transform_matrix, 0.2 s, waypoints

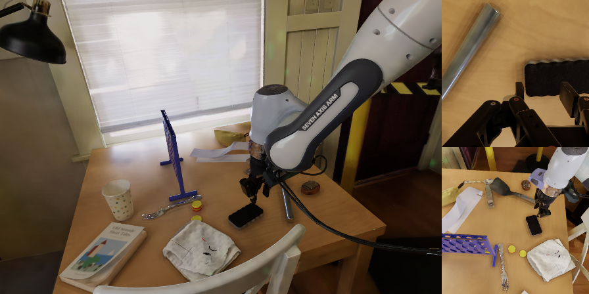R 634 -87 81, 11 -10 -99, 51 86 -3, 45. Camera 418 521 595, 43 -77 -47, -89 -45 -7
matrix: -0.852 0.511 0.113 0.634 0.502 0.859 -0.098 -0.087 -0.147 -0.027 -0.989 0.081; gripper: 0.045

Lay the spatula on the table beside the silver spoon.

matrix: -0.765 0.627 0.146 0.630 0.616 0.779 -0.118 -0.116 -0.188 -0.001 -0.982 0.083
